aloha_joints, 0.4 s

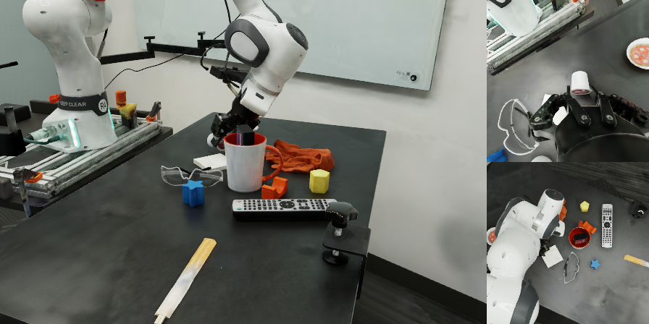R joints 3 23 2 -128 8 117 29, 375 64 32, -57 11 -81, 45 87 -20, 51. Camera 756 -859 387, -30 87 -38, 94 33 0
[0.044, 0.409, 0.029, -2.230, 0.141, 2.035, 0.512, 0.58]

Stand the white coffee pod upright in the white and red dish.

[0.198, 0.038, 0.100, -2.570, -0.051, 2.395, 0.889, 0.12]
